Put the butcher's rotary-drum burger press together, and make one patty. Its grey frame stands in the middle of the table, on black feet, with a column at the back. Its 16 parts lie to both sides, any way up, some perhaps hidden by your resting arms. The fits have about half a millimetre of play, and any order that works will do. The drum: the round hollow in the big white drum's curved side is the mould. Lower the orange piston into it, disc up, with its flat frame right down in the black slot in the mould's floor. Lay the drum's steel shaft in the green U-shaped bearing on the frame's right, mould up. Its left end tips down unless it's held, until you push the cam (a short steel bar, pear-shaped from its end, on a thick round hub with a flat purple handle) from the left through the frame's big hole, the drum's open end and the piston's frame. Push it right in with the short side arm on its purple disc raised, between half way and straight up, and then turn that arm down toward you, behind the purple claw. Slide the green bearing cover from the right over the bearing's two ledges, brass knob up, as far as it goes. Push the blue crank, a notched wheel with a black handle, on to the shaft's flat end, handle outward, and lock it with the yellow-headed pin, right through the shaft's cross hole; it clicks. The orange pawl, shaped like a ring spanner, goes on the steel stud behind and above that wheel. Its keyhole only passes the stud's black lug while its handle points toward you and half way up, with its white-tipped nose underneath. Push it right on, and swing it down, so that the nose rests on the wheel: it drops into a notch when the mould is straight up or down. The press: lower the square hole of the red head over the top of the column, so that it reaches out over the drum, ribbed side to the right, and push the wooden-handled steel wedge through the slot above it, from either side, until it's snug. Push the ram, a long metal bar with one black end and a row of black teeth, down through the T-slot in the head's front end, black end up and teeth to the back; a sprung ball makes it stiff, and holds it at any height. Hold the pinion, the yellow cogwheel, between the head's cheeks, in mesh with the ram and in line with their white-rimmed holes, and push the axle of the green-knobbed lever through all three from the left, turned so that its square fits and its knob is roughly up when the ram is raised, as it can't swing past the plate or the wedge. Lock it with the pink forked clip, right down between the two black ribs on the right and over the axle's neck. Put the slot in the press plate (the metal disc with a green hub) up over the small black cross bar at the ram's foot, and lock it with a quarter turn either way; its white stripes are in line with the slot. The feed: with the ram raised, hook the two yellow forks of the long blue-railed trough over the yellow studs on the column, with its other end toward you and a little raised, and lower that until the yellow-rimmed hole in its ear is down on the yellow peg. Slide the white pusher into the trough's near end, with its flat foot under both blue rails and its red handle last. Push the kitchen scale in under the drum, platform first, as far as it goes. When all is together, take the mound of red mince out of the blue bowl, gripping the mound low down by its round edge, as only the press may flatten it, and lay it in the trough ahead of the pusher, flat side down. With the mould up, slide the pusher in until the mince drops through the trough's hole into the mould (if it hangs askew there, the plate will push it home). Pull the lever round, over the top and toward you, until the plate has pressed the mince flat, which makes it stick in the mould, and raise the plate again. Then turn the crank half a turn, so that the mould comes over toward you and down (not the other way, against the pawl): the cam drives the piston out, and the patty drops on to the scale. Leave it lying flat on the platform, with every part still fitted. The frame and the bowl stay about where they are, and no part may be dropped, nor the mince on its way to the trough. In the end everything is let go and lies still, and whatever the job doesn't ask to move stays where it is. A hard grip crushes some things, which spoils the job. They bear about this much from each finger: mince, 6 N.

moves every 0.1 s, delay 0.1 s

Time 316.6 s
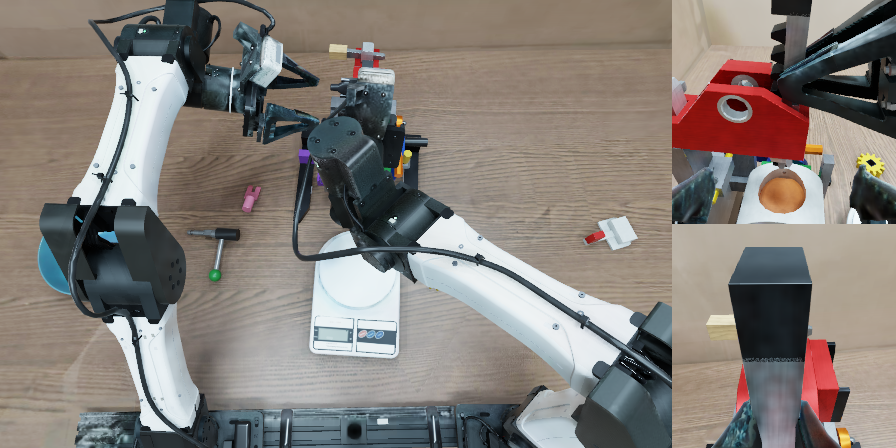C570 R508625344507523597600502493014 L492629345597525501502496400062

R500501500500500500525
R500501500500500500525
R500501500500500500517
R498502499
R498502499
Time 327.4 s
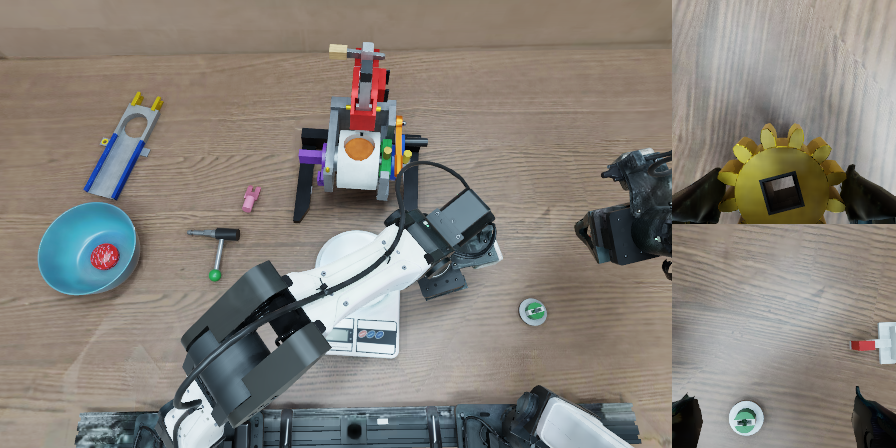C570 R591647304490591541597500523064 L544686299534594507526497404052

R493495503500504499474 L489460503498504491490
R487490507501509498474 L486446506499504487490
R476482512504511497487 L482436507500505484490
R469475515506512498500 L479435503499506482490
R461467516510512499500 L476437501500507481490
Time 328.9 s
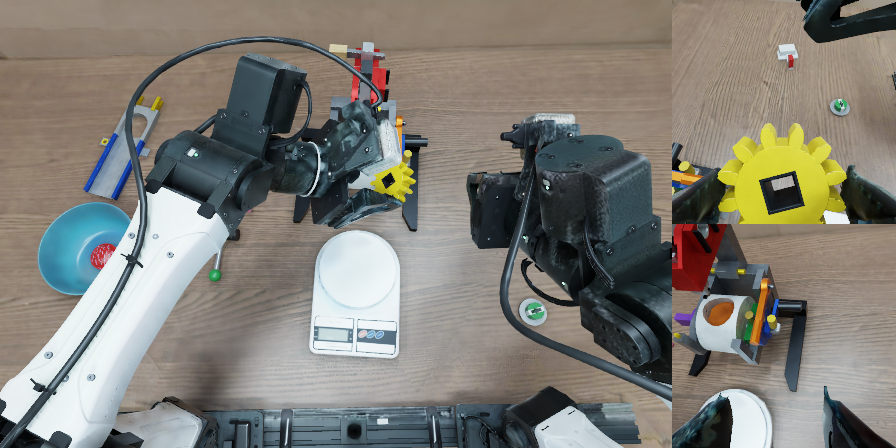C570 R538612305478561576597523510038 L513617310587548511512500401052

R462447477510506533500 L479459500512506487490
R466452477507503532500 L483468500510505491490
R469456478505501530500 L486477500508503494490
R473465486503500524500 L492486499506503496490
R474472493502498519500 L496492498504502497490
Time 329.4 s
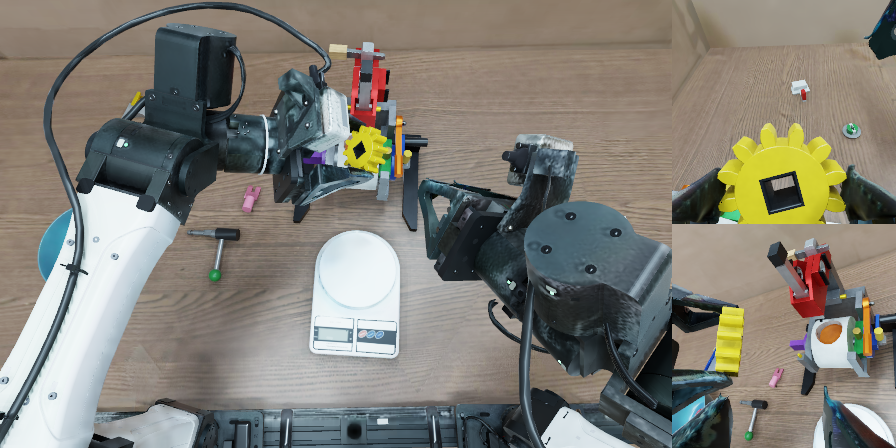C570 R522597295456541580581556516038 L506606312592536513511509401052

R481483507502500512500 L498495498503502498490
R484493516501502507500 L498496498503502499490
R486502520 L498497499503501499490
R487507519 L498497499
R491506512 L498498499
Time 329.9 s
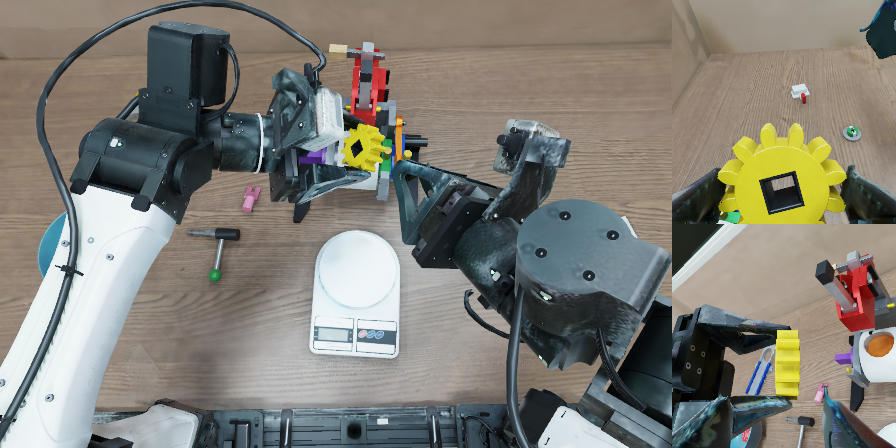C570 R517593300453533582574565517038 L506605311593535513510510401052

R493505506
R494503503
R494503503 L500502501
R494503503 L500503501
R495503503 L500503501
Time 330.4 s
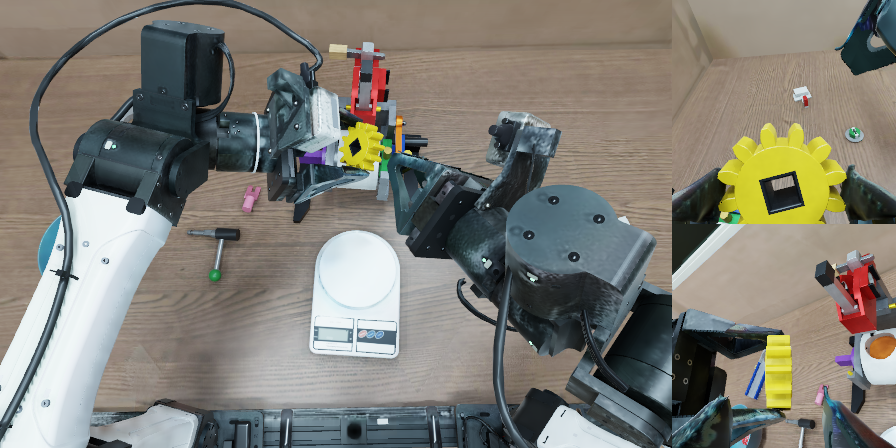C570 R516594301453534581574565516038 L506604311593534513509513401052

R496502503 L500503500
R497500502 L500503500
R499499501 L500503500
R500497500 L500503500
R500497500 L500503500
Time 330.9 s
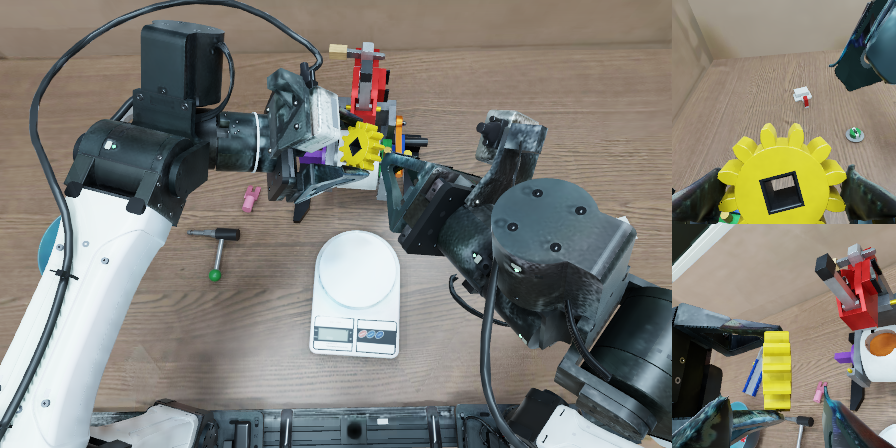C570 R515595301453535581575564516038 L506604311593534513509513401052

R500497500 L500502500
R500497500
R500497500
R500497500
R500497500
R500497500
R500498500
hold
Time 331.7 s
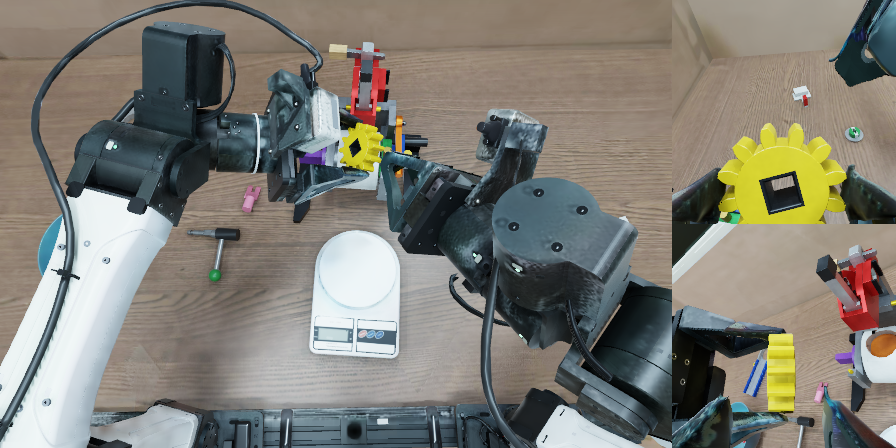C570 R515594301452535581575564516038 L506604311593534513509512401052

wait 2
R498501505
R495503511
R492506515
R491508515
R494507510500499499500
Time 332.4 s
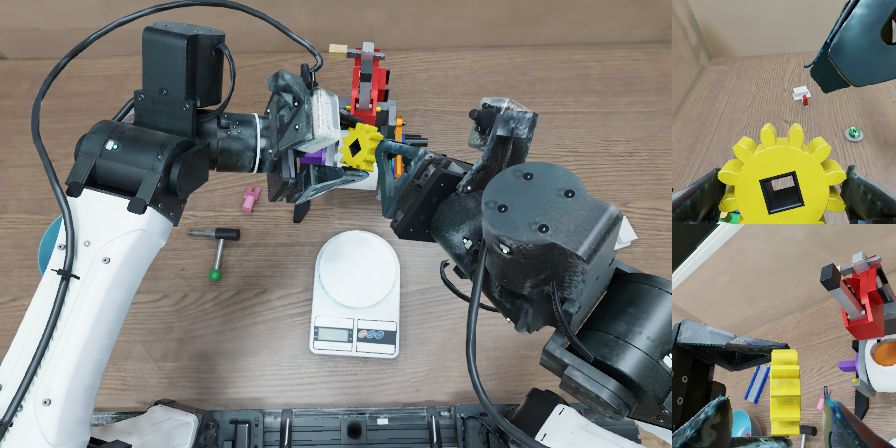C570 R513595306453534582575565516038 L506604311593534513509512401052

R495506508
R495506507
R495510508
R495511507
R496509507
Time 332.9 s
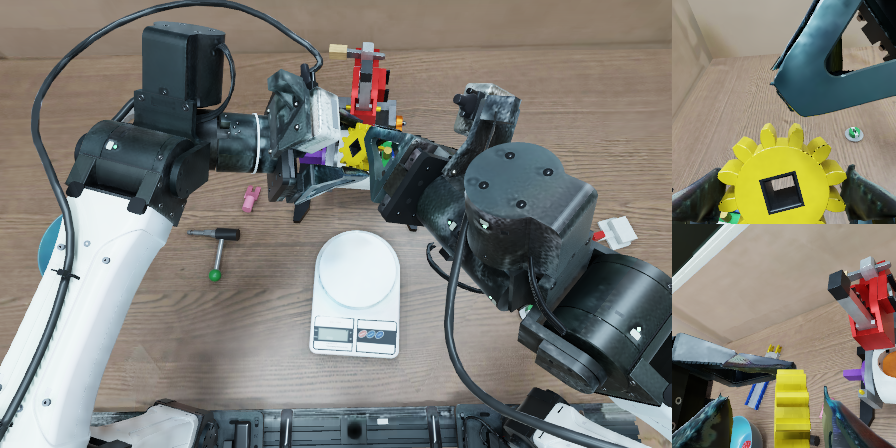C570 R511595309453533582574565517038 L506604311593534513509512401052

R496509507499500500500
R496509508
R497510505
R498511503
R499510501
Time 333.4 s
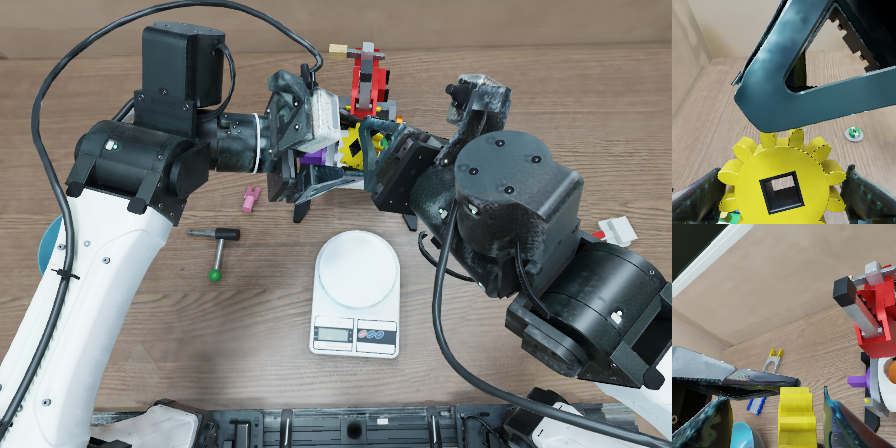C570 R510596312453531582574565518038 L506604311593534513509512401053

R499509501
R499509501
R499509501
R500509501
R500508500
R500508500
R500506500
R500504500
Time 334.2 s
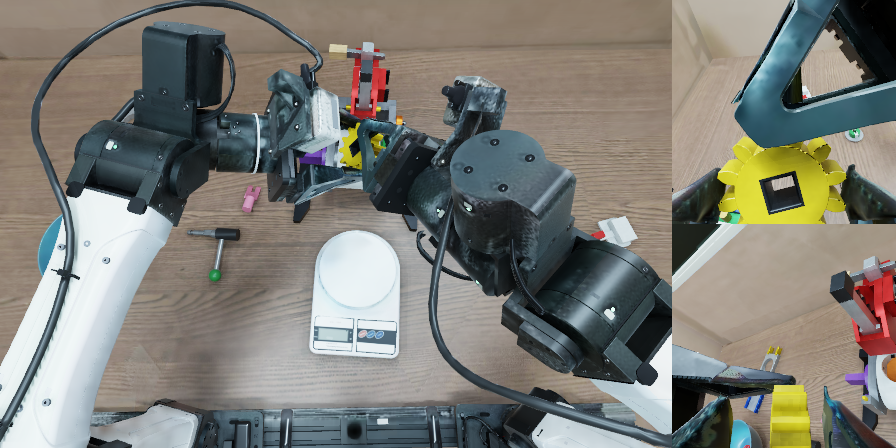C570 R510597312453533582574565517038 L506604311593534513509512401053

R500502500
hold
hold
hold
hold
R501501500
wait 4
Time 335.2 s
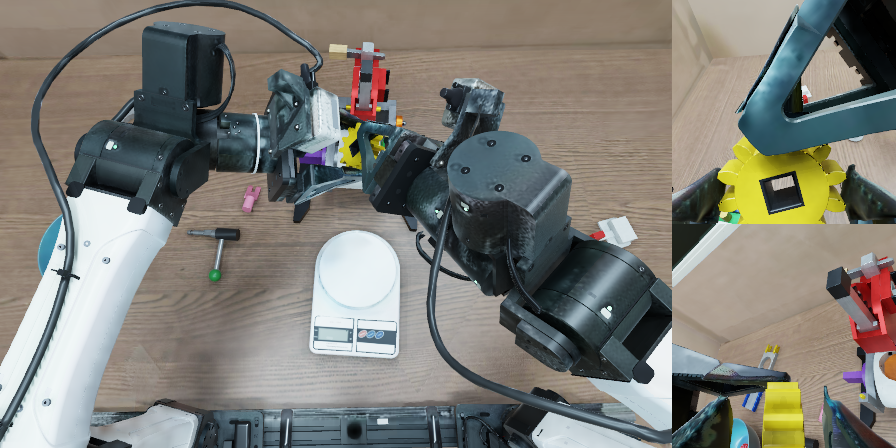C570 R510598312453533582574565517038 L506604311593534513509512401053

hold
hold
hold
hold
R501499500500501500462
R501499500500501500462
R500498500500500500485
R500498500500500500485
R500498500500500500485
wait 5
R500498500
R500498500
hold
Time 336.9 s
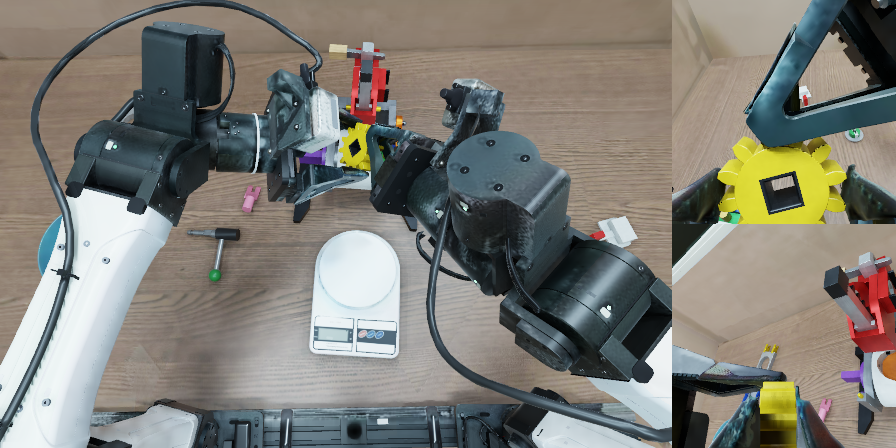C570 R510598312453534582575564516016 L506604311593534513509512401053

hold
hold
hold
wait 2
L500501501500500500521
L500501501500500500521
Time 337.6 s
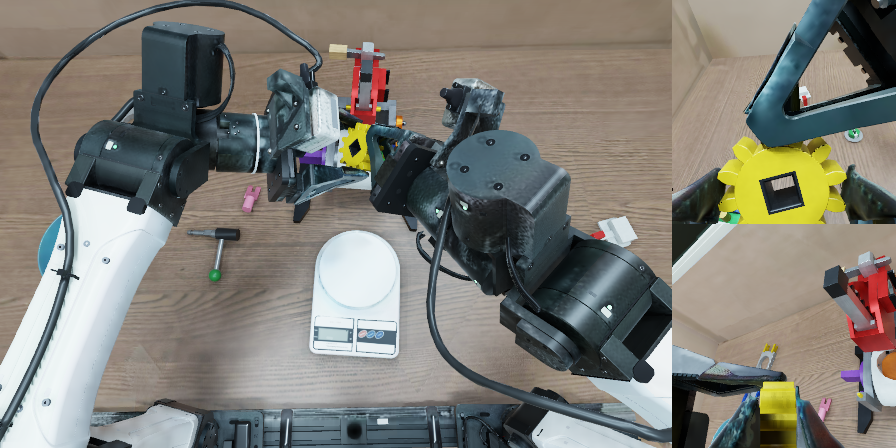C570 R510598312453534581575564516016 L506604311593534513509512401055

L500500501500500500517
hold
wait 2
L493495498503502499500
L485490497505503499500
L478488498503501499500
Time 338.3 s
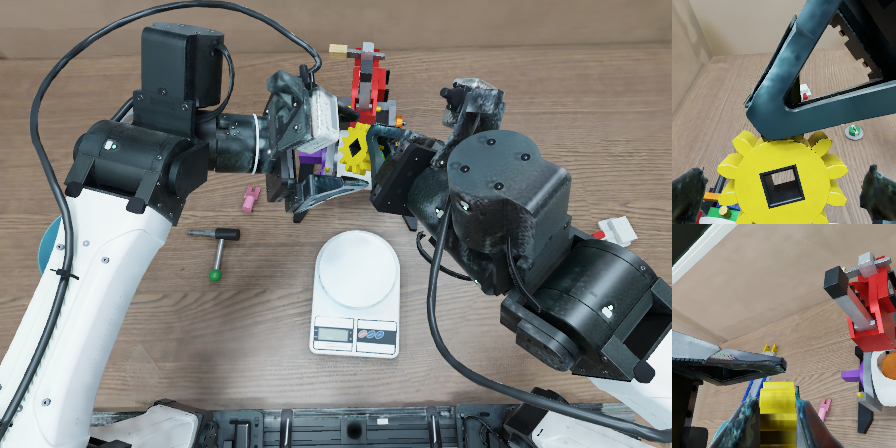C570 R510598312453534582575564516016 L502605310592536513510510401072

L476484499502499498500
L478489503495496499500
L479494506489493500500
L481501512483489501500
L480508516478485502500
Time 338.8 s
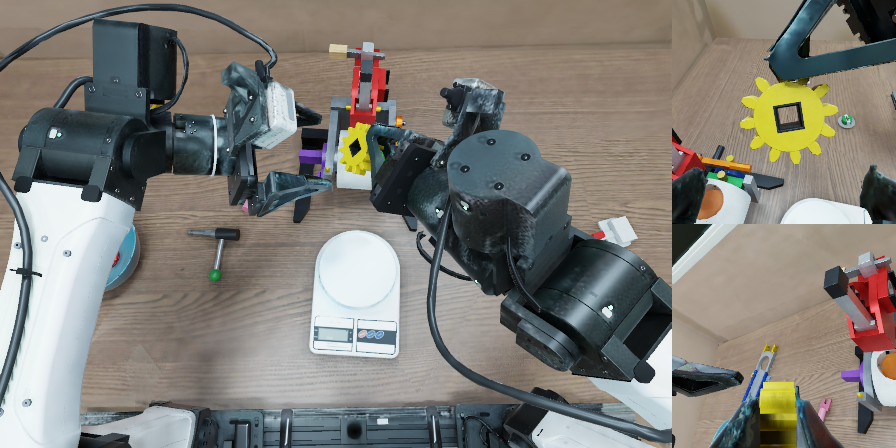C570 R510598312453534581575564516016 L493605311590540516519497402072

L479515518473481503479
L478518520469478504479
L477522520466475505490
L477525521465473505500
L476528520465471505500
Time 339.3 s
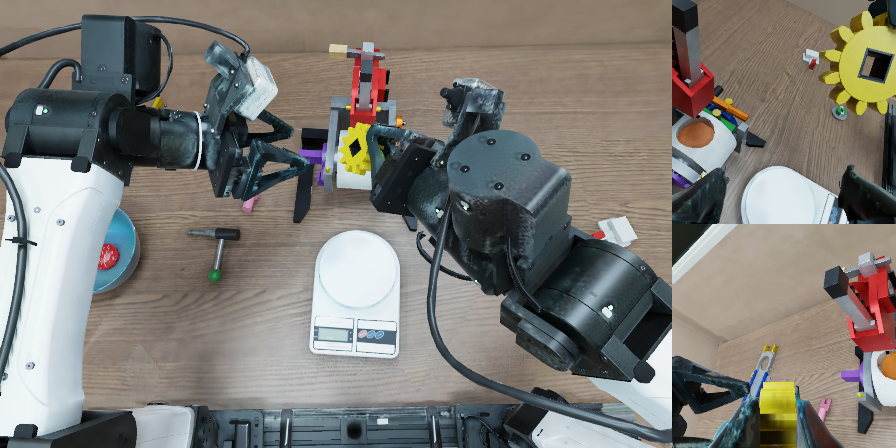C570 R510598312453534582575564516016 L486614316583552520542465416052

L476528519465470505500
L475530517465469505500
L475532516465468505500
L474533515466466505500
L474535513466465505500
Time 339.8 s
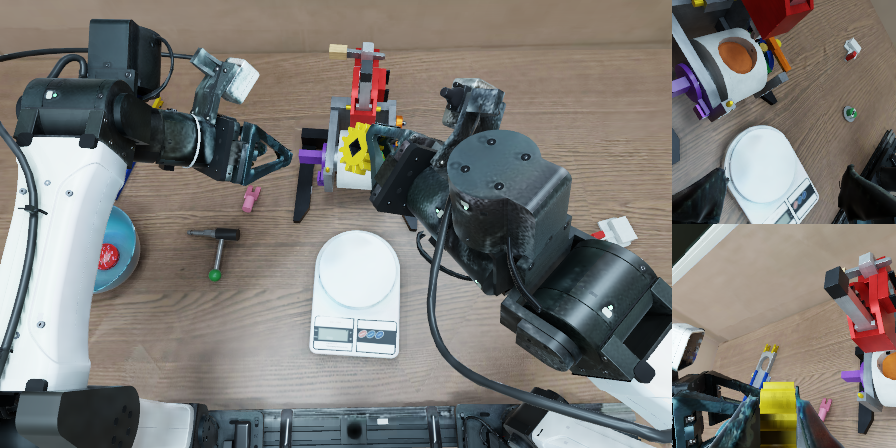C570 R510598312453534582575565516016 L477627322569568522571441462052

L474538511466464505500
L473543509466464506500
L473546507466463506500
L472546505467462507500
L472546503469460508500
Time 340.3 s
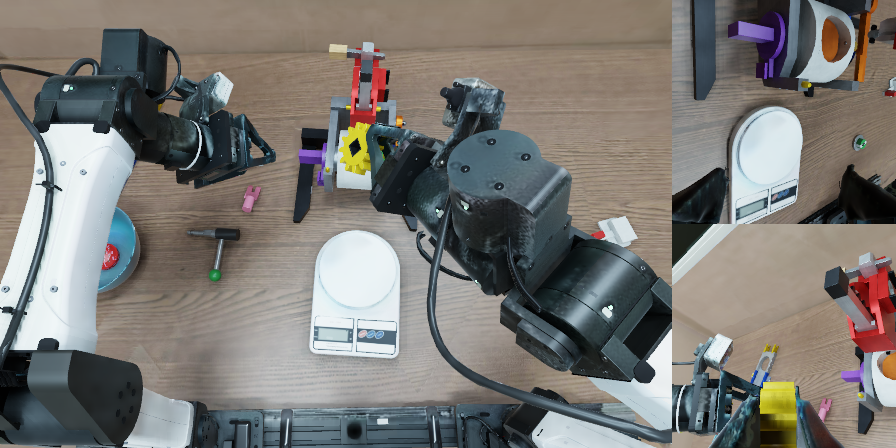C570 R510598312453534582575565516016 L469639324556580519580441512052

L472546503470459508500
L472546502472458509500
L471547500473458510500
L472548497475458511500
L473548496476457512500
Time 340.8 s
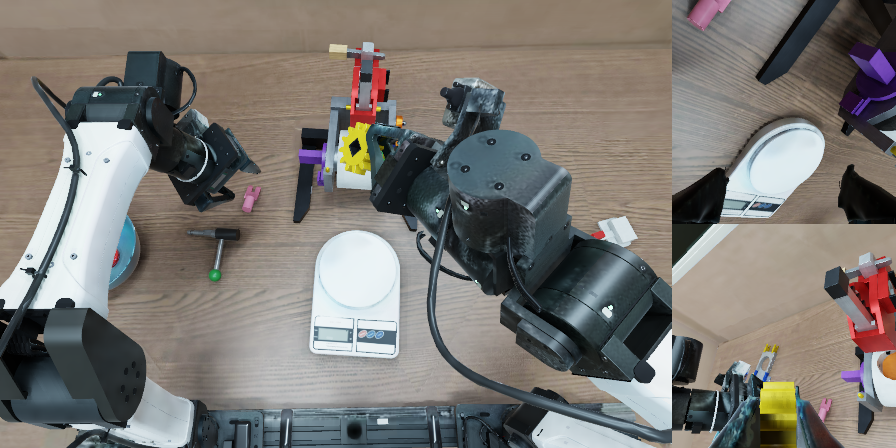C570 R510598312453534582575565516016 L461655323539591513567462564052

L474548494478458513500
L474548492479458514500
L476545490482461514500
L478543489484464514500
L481537489488469512500
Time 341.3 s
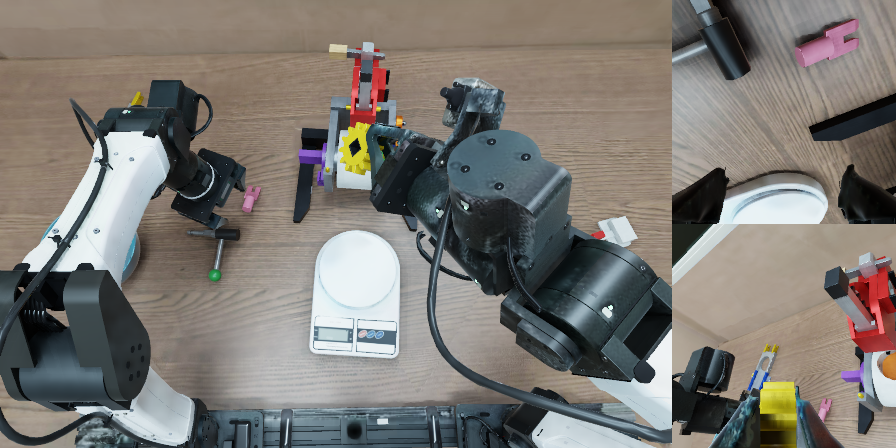C570 R510598312453534582575564516016 L454671320522597505532488594052

L484533489490474511500
L489527490492480509500
L492523491493485508500
L495516494495491506500
L496511496496494504500
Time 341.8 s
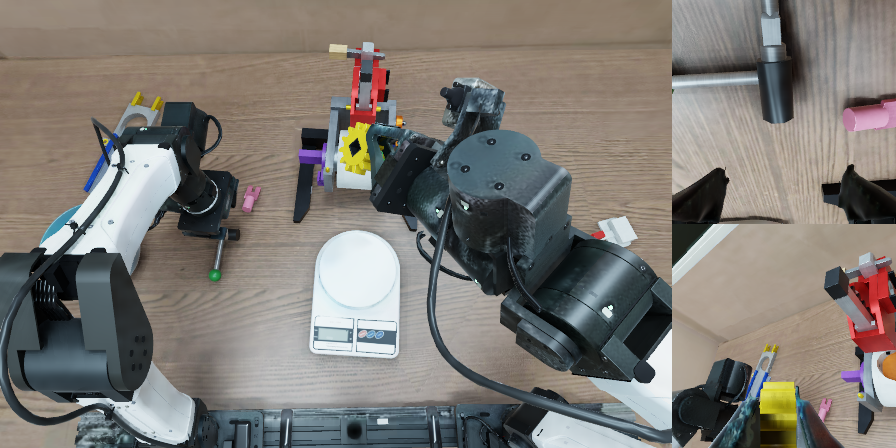C570 R510598312453534582575564516016 L450680317513599500511498599052

L497508498498496503500
L498508498498497503500
L498508497498498503500
L498507497498498503500
L498506498498499502500
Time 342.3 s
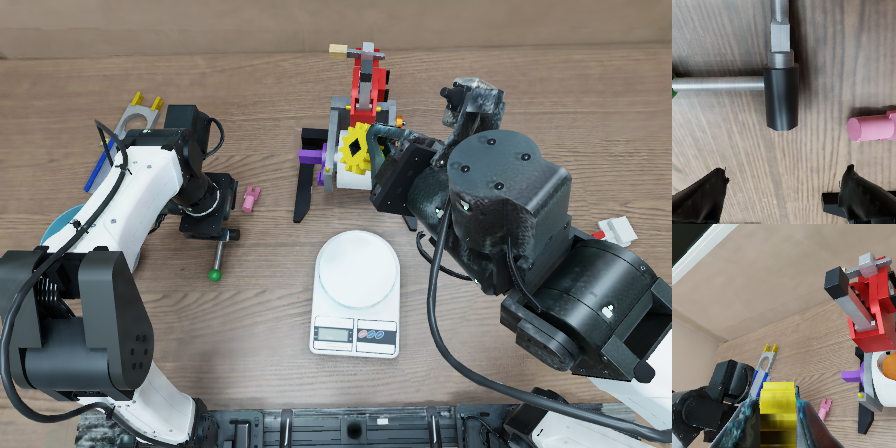C570 R510598312453534582575564516016 L450681317511599500509499600052

L498504499
L499502500
hold
hold
hold
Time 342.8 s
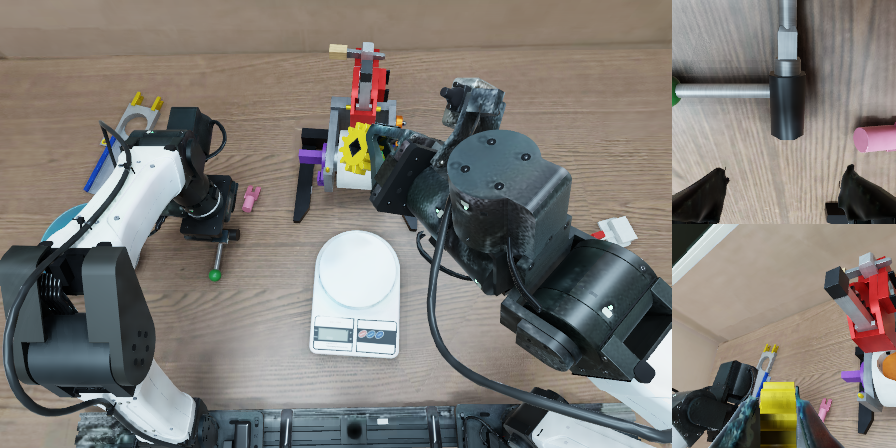C570 R510598312453534582575564516016 L450682317510599499508500600052

L499508499499499500500
L498515499
L498522498
L498522498498498500500
L498515499
L500512499
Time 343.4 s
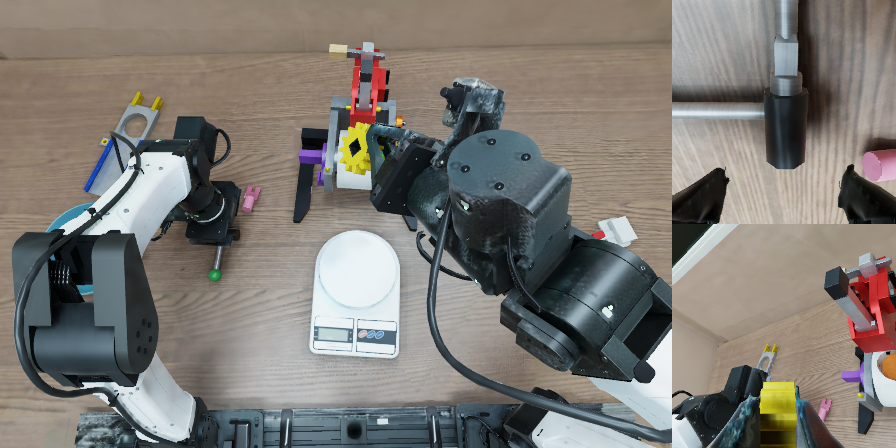C570 R510598312453534582575564516016 L450689316510599498507501600052

L501510500
L502510499500500500500
L502510498
L502506498
L501506499
